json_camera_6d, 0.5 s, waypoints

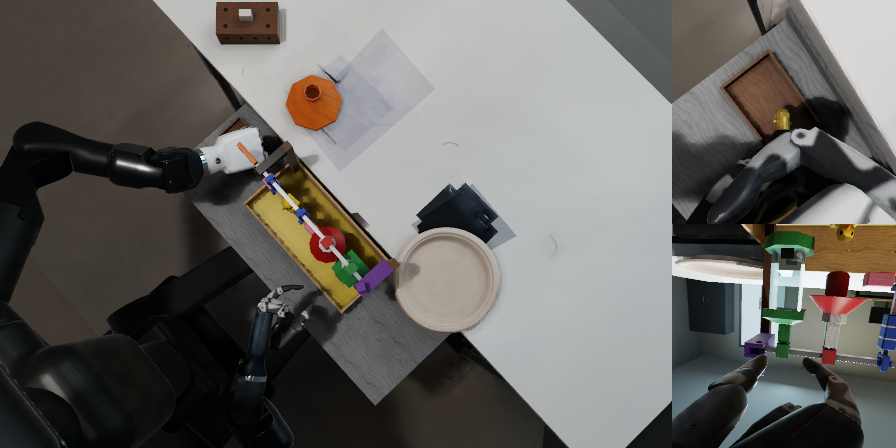R -56 137 970, 84 -49 22, -53 -84 15, 32, tips -13 83 178, -16 135 188, -23 87 125, -40 84 125, -57 84 116. L -192 -155 1139, -3 -8 100, 99 -14 2, 27, tips 21 95 169, 22 148 174, 26 104 118, 46 107 114, 62 108 107. Camera 1102, 0 -10 -100
{"right": {"position": [-0.056, 0.137, 0.970], "rotation": [-0.113, 0.246, 0.963, -0.526, -0.837, 0.153], "gripper": 0.032, "thumb": [-0.013, 0.083, 0.178], "index": [-0.016, 0.135, 0.188], "middle": [-0.023, 0.087, 0.125], "ring": [-0.040, 0.084, 0.125], "little": [-0.057, 0.084, 0.116]}, "left": {"position": [-0.192, -0.155, 1.139], "rotation": [-0.139, -0.987, -0.084, 0.990, -0.141, 0.022], "gripper": 0.027, "thumb": [0.021, 0.095, 0.169], "index": [0.022, 0.148, 0.174], "middle": [0.026, 0.104, 0.118], "ring": [0.046, 0.107, 0.114], "little": [0.062, 0.108, 0.107]}}

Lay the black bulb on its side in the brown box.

{"right": {"position": [-0.057, 0.137, 0.970], "rotation": [-0.112, 0.246, 0.963, -0.526, -0.837, 0.152], "gripper": 0.035, "thumb": [-0.012, 0.084, 0.178], "index": [-0.016, 0.134, 0.188], "middle": [-0.023, 0.087, 0.125], "ring": [-0.040, 0.084, 0.125], "little": [-0.057, 0.084, 0.116]}, "left": {"position": [-0.184, -0.154, 1.162], "rotation": [-0.150, -0.987, -0.065, 0.988, -0.151, 0.011], "gripper": 0.018, "thumb": [0.021, 0.095, 0.169], "index": [0.022, 0.148, 0.174], "middle": [0.026, 0.104, 0.118], "ring": [0.046, 0.107, 0.114], "little": [0.062, 0.108, 0.107]}}
